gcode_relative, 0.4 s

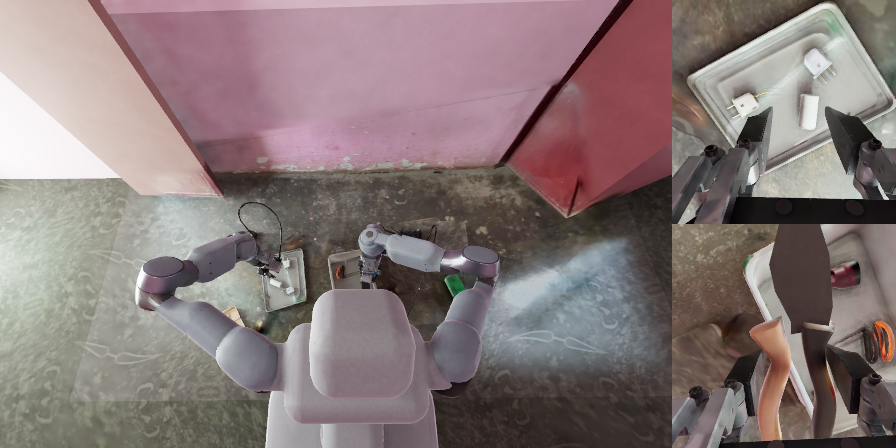R 367 -88 169, -12 -2 -99, 21 98 -5, 47. L 391 306 160, -4 -24 -97, -94 33 -4, 42. Camera -27 28 1550, 42 1 -91, -1 -100 -2

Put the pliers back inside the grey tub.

T1 G91 G1 X-1.5 Y63.9 Z-60.5 A-0.5 B3.1 C0.0 S3.3
T2 G91 G1 X0.0 Y0.0 Z0.0 A0.0 B0.0 C0.0 S42.7
